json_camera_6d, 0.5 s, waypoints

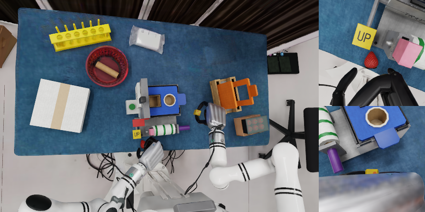R 167 29 928, -67 -11 74, 31 -94 13, 23, tips -10 98 116, -28 118 145, -26 72 85, -38 80 64, -56 81 57. L -54 170 895, -24 7 97, 88 -41 25, 55, tips 27 89 121, 48 139 139, 41 79 83, 54 82 67, 68 86 54. Camera 949, 25 -6 -97
{"right": {"position": [0.167, 0.029, 0.928], "rotation": [-0.681, -0.312, -0.662, 0.305, -0.943, 0.131], "gripper": 0.023, "thumb": [-0.010, 0.098, 0.116], "index": [-0.028, 0.118, 0.145], "middle": [-0.026, 0.072, 0.085], "ring": [-0.038, 0.080, 0.064], "little": [-0.056, 0.081, 0.057]}, "left": {"position": [-0.054, 0.170, 0.895], "rotation": [-0.410, -0.911, -0.041, 0.879, -0.407, 0.251], "gripper": 0.055, "thumb": [0.027, 0.089, 0.121], "index": [0.048, 0.139, 0.139], "middle": [0.041, 0.079, 0.083], "ring": [0.054, 0.082, 0.067], "little": [0.068, 0.086, 0.054]}}

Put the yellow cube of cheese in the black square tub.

{"right": {"position": [0.060, -0.001, 0.857], "rotation": [-0.719, 0.067, -0.692, -0.119, -0.993, 0.027], "gripper": 0.000, "thumb": [-0.010, 0.098, 0.116], "index": [-0.028, 0.118, 0.145], "middle": [-0.026, 0.072, 0.085], "ring": [-0.038, 0.080, 0.064], "little": [-0.056, 0.081, 0.057]}, "left": {"position": [-0.054, 0.170, 0.895], "rotation": [-0.409, -0.911, -0.041, 0.879, -0.406, 0.250], "gripper": 0.053, "thumb": [0.027, 0.089, 0.121], "index": [0.048, 0.139, 0.139], "middle": [0.041, 0.079, 0.083], "ring": [0.054, 0.082, 0.067], "little": [0.068, 0.086, 0.054]}}
